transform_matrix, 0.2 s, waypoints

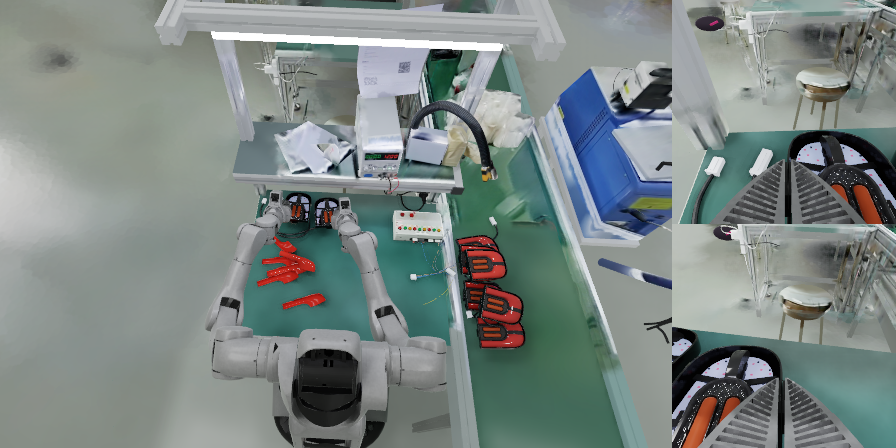R 692 -6 69, 76 12 -65, 16 -99 1, 2. L 709 233 72, 77 -3 -64, -4 -100 -1, 2. Camera -165 -12 1384, 51 2 -86, 5 -100 1
right matrix: 0.636 0.158 0.755 0.692 0.108 -0.987 0.115 -0.006 0.764 0.008 -0.645 0.069; gripper: 0.002
left matrix: 0.641 -0.041 0.766 0.709 -0.031 -0.999 -0.028 0.233 0.767 -0.006 -0.642 0.072; gripper: 0.002

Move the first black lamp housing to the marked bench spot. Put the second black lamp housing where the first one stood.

right matrix: 0.635 0.158 0.756 0.692 0.107 -0.987 0.117 -0.005 0.765 0.006 -0.644 0.070; gripper: 0.000
left matrix: 0.640 -0.042 0.767 0.710 -0.028 -0.999 -0.032 0.231 0.768 -0.001 -0.641 0.073; gripper: 0.000
